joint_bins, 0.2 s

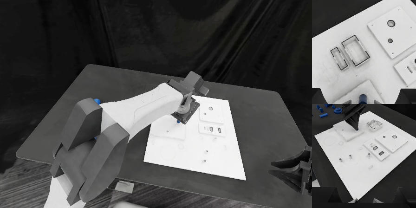R joints -38 94 67 -65 -54 -91, 287 -334 116, 48 64 -59, 79 -61 -2, 30. L joints -32 133 112 -38 0 0, 454 -39 48, 43 -27 -86, -53 -85 0, 40. Camera 128 34 548, 61 6 -79, 17 -98 5

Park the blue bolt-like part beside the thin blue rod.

128 128 128 128 128 128 103 128 128 128 128 126 127 139
